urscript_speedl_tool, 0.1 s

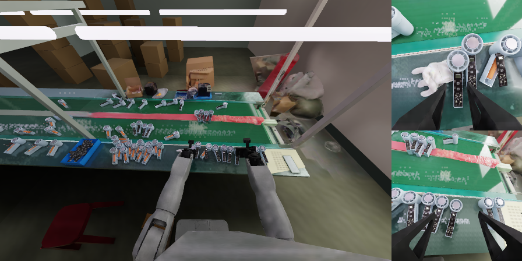R 358 730 435, 10 63 77, 99 -13 -2, 89. L -42 830 459, 11 82 56, 98 0 -19, 43. Base. Camera 915, 0 76 65, 100 0 0

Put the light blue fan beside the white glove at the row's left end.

speedl(in_tool([0.000, 0.000, 0.000, 0.00, 0.00, 0.00]), a=5) # right
rq_move(2) # right
speedl(in_tool([0.006, -0.014, 0.031, 0.03, 0.06, -0.01]), a=5) # left
rq_move(135) # left
set_base([0.000, 0.000, 0.00])
